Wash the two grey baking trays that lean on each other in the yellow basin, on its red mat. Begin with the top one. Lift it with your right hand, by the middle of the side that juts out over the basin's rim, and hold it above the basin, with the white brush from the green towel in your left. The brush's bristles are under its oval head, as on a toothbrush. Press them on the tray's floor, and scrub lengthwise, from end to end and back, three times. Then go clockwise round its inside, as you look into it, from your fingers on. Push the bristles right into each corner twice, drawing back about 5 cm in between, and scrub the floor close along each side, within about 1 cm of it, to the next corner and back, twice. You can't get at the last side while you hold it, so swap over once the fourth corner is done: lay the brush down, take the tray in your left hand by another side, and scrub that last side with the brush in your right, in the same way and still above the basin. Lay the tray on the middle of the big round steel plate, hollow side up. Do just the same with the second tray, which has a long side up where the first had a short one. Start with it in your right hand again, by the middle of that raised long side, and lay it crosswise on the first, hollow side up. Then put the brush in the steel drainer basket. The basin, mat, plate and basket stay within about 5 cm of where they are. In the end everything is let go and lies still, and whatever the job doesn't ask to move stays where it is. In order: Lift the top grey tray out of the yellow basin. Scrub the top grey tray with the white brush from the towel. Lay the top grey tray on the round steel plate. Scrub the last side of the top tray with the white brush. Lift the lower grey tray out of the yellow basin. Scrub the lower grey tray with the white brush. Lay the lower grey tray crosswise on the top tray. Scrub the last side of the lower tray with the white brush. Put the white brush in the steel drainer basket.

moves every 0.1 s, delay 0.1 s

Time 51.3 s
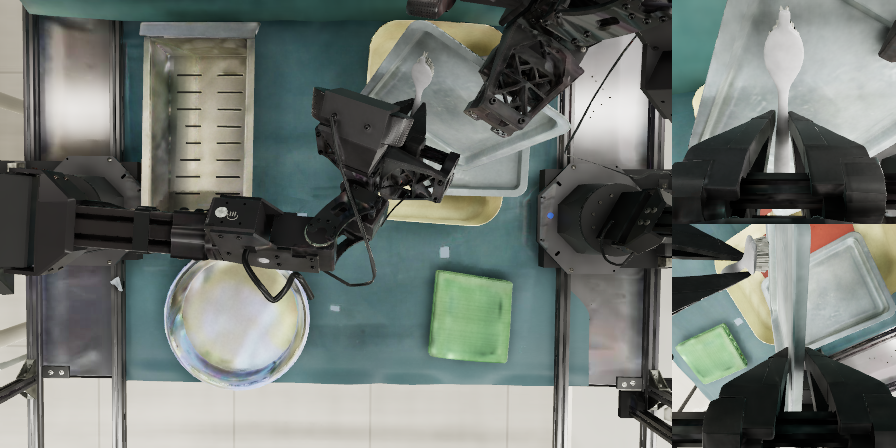C591 R539618287484599502551506586010 L523630284550547573587470460006

L499496498
L500498499
hold
hold
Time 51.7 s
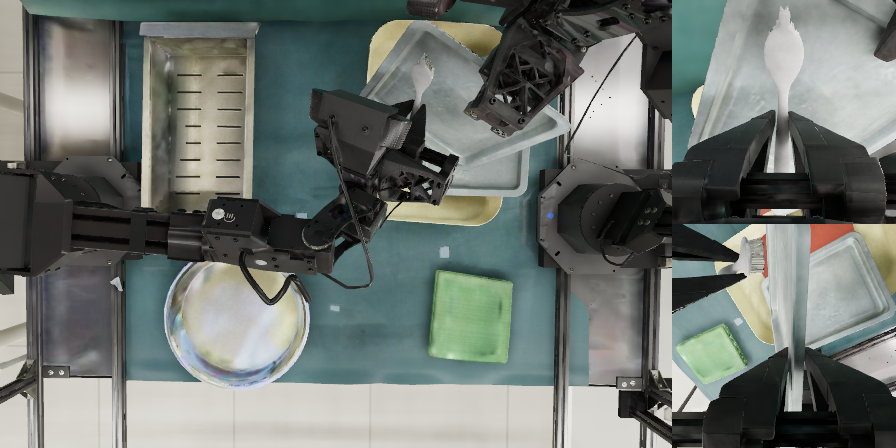C591 R539618287484599502551506586010 L523629284550546573586470460006

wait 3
L494499486500501501494
R500499500 L489499471501502503494
R501501501 L486509453502508515494
R501502501499499500491 L486519445504514525494
R503503504499497501491 L490532443504522535494
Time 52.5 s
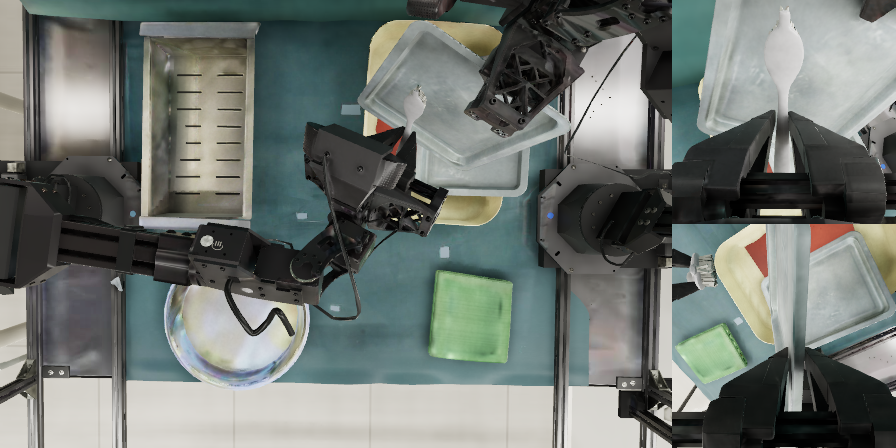C591 R539618287485599502550506586010 L519630273550550571586479454006

R505504506498495502491 L494539444504527540494
R509504509497494503491 L499544448504531541494
R511504511496494504491 L504548451503532541494
R511504511496493506491 L505548453502535538494
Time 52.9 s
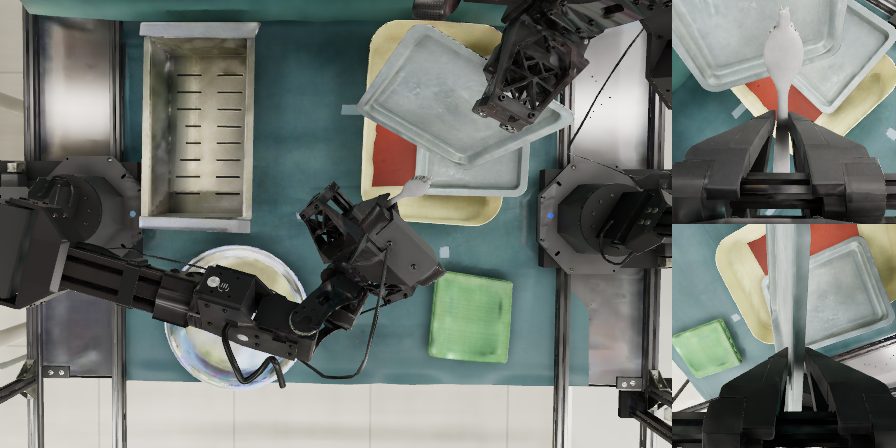C591 R540619288482598498543509590010 L516641255544568559564522427006

R511505510497493506491 L505548453502537537494
R511505510497493507491 L505547453501539534494
R511505509497492507491 L504547453500540532494
R511505510497493508491 L503546452498542530494
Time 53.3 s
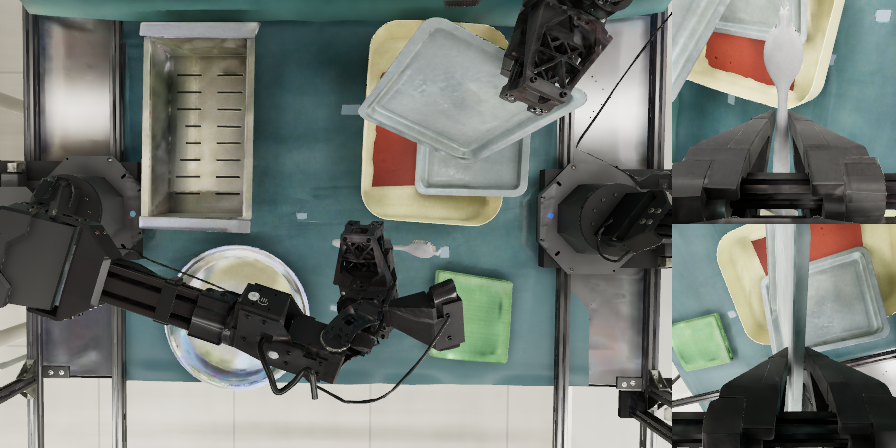C591 R543621292476597493533515593010 L517656239534583543508544410006

R511505510497493508491 L503545453497543528494
R511505509498494508491 L502546453496544526494
R511505509498494508491 L501546453495545524494
R510504508499494509491 L500547452493547521494
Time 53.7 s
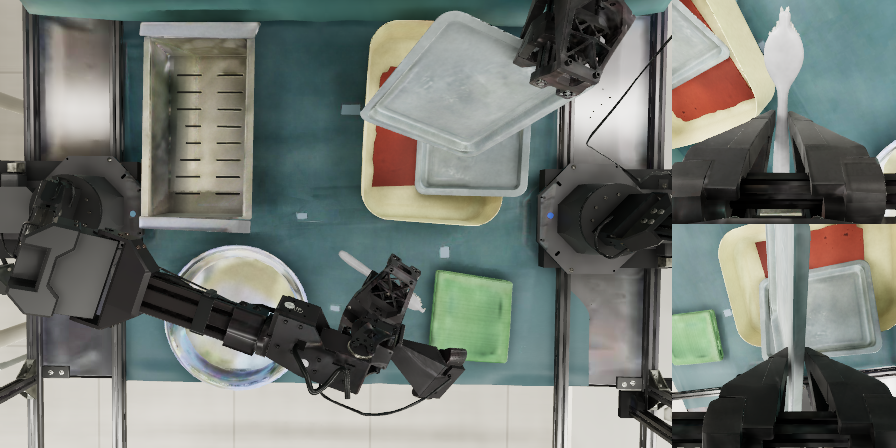C591 R547623295469594489522519596010 L517671225523594526445535424006

R510504509499495509491 L500547451492547519494
R509504508499496509491 L500553452490548517494
R508504507499496508491 L500557452489548515494
R506503504498497506491 L499562459489540511494
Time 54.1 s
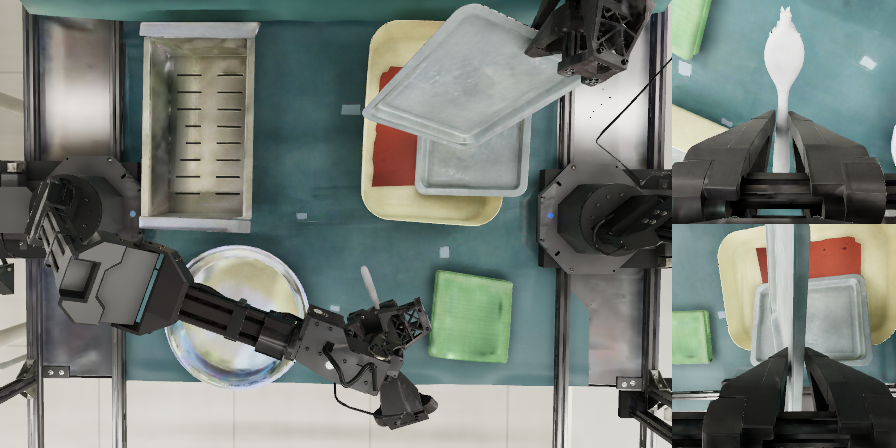C591 R551624298461591487513520597010 L516687210511599509405513471006

R504502502498499505491 L498564464489532509494
R502501500499500504491 L498555475492518506494
R500500500 L498546485495508504494
R500499500 L499531491497503502494
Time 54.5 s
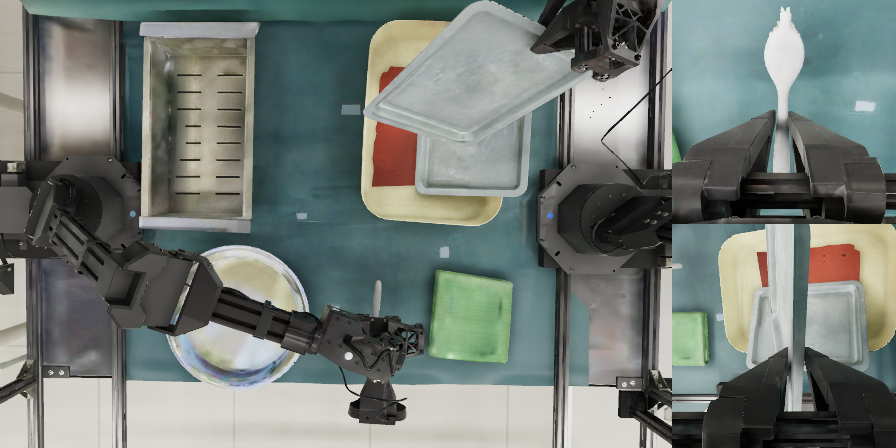C591 R552624299457589486511520597010 L516706200503600498400503505006

R500499500 L498525495
L497518496
L497511496
L496508496
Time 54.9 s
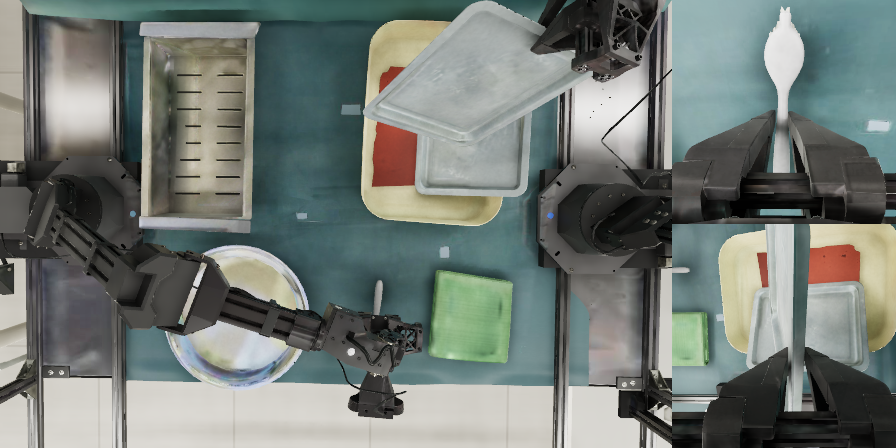C591 R552624299457589486510520597010 L517712200503600497400503507006

L496508496
L496507496
L496507496
L497505497
